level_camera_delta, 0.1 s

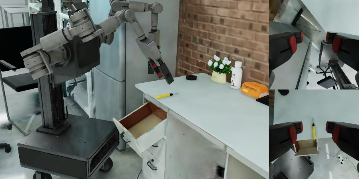R 186 560 1740, 48 86 19, 37 0 -93, 106. L 137 621 2122, 0 100 -3, -34 -3 -94, 106. Camera 687, 0 34 94, 100 0 0

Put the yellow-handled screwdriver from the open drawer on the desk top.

R500500502500499499499 L500500500
